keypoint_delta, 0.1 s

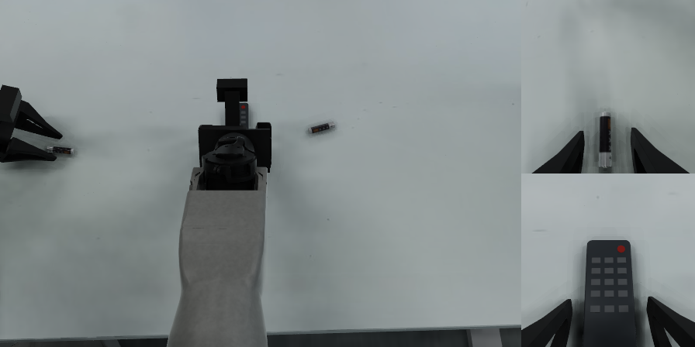R -40 790 417, -1 73 68, 100 0 1, 61. L -329 781 395, 80 60 -10, -12 0 -99, 37. Camera 805, 0 91 41, 100 0 0

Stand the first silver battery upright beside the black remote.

R500489496495500500504501500 L510508500501499506500499497
